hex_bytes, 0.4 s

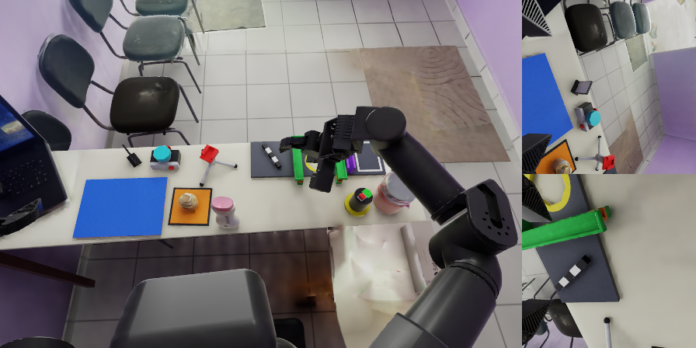R 99 821 479, -39 86 33, -89 -44 10, 86. L -520 640 276, 29 58 76, 93 0 -36, 103. Camera 919, 0 89 45, 100 0 0

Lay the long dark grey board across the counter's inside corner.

5E12D85C2B927CC549296800800800800800800000
